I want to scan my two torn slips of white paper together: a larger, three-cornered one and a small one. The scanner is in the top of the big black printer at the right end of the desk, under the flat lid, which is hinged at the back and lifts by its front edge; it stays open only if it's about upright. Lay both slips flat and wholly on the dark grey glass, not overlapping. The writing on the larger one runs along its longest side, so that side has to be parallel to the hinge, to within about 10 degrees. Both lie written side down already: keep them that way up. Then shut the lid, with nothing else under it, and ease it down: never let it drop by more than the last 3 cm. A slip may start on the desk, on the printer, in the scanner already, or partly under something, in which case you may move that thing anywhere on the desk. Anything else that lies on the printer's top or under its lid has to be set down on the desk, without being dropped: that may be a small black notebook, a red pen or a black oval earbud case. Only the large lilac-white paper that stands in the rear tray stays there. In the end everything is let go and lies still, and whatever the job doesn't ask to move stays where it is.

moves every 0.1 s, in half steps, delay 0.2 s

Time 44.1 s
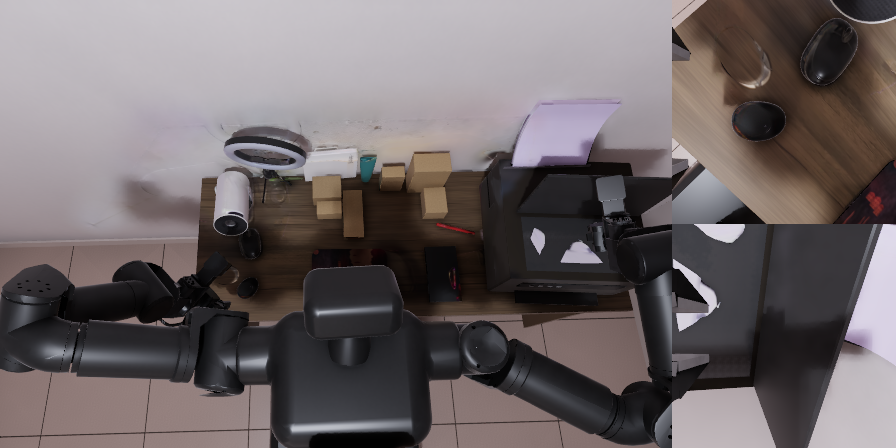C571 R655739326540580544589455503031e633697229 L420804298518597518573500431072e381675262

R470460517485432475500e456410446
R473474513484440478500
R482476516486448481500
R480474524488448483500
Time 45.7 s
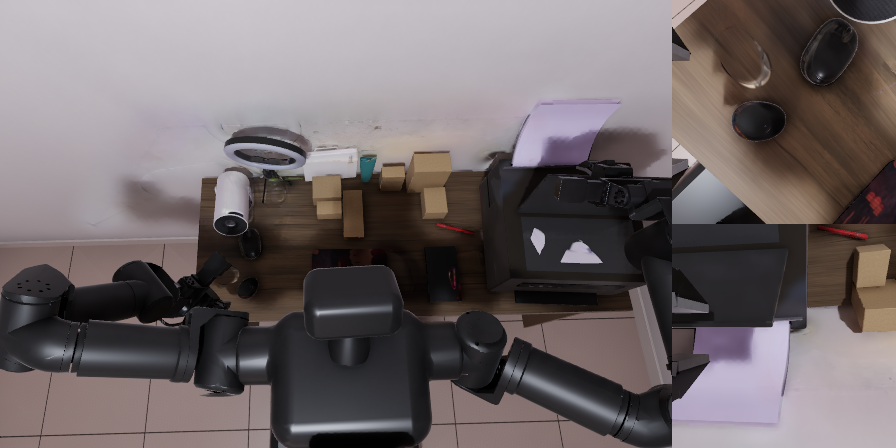C571 R637725350502581558503442581031e631681233 L420804298518597518573500431072e381675262

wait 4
R503518512498502498490
R502534524498502498490
R498548524498498500493
R499552514
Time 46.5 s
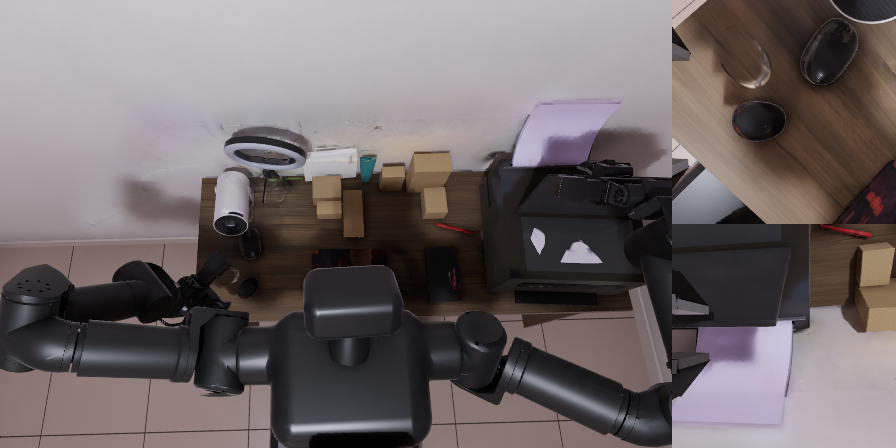C571 R638727351503582558503442582026e631681234 L420804298518597518573500431072e381675262

R501548506
R498542502
R498524478506500499500
R495512454512500501500
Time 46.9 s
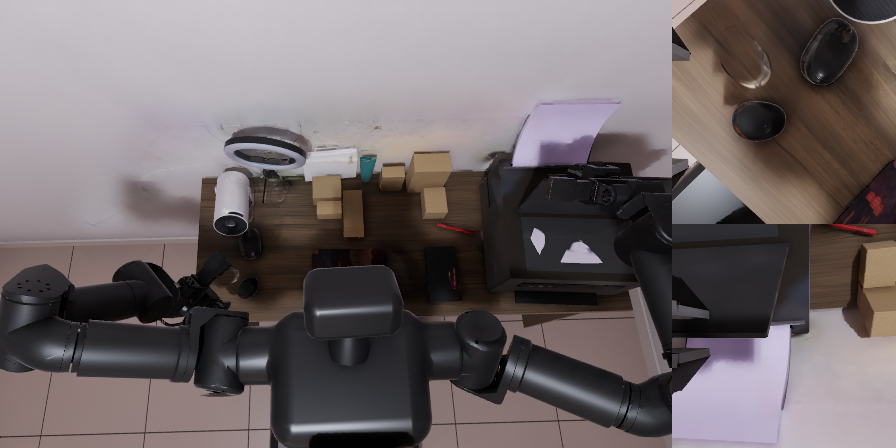C571 R639735354502582558503442582022e632683236 L420804298518597518573500431072e381675262

R498506438514500501500
R495510436514500501500
R495516434514500499500
R495520436514500499500
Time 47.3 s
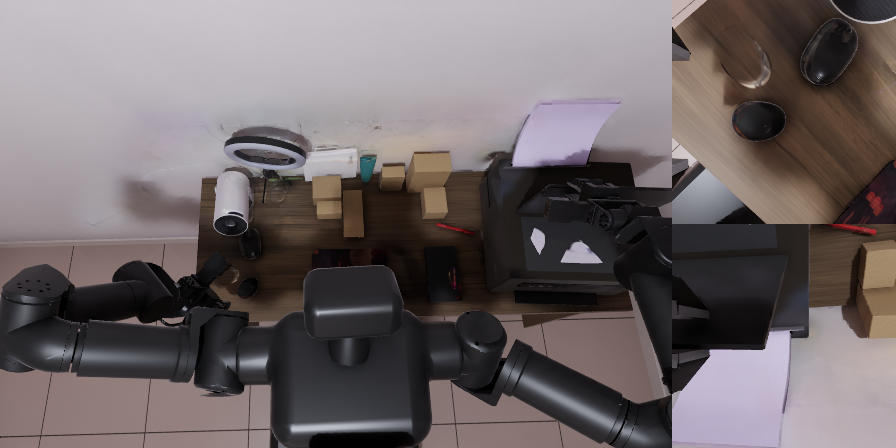C571 R638738346502576565503435576022e628680226 L420804298518597518573500431072e381675262

R495528432516500500500e456514428
R495532428518502500500e452520426
R492542426520502502500
R493548428520500502500
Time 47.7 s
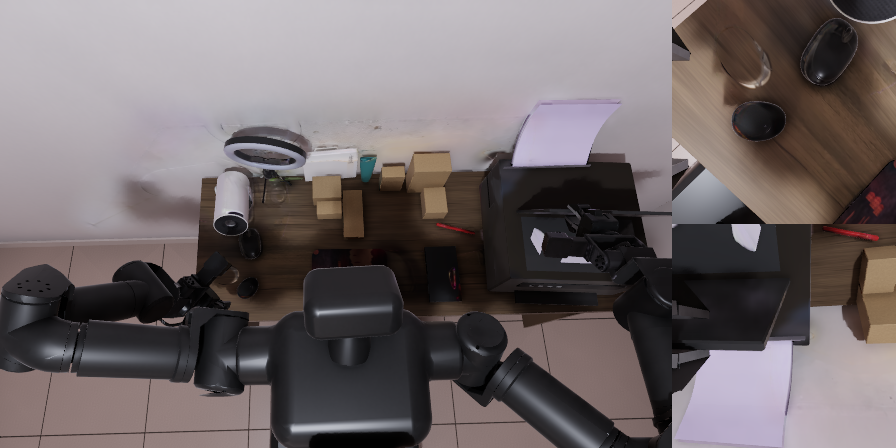C571 R638742333503568573502427568022e619680213 L420804298518597518573500431072e381675262

R493558432520500502500
R494564438520502502500
R494570446520502502500
R497574450520500502500
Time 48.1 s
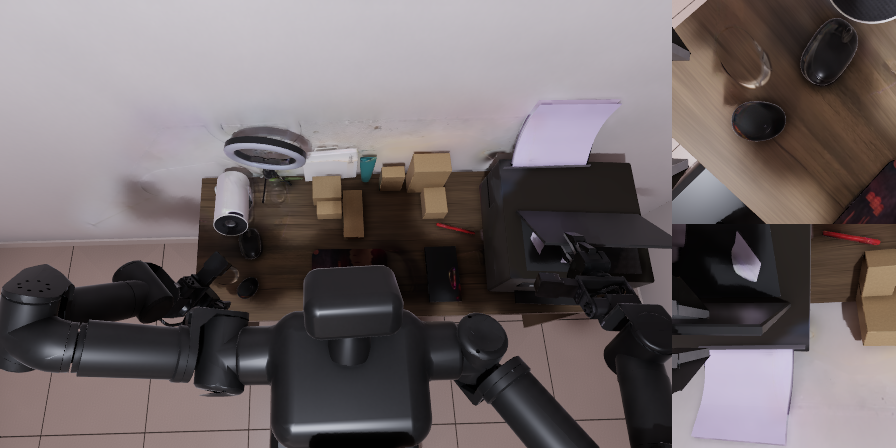C571 R637751319503555583501417555022e611685201 L420804298518597518573500431072e381675262

R498578458516500502500
R499580466512502503500
R498564476508502501500
R498550480
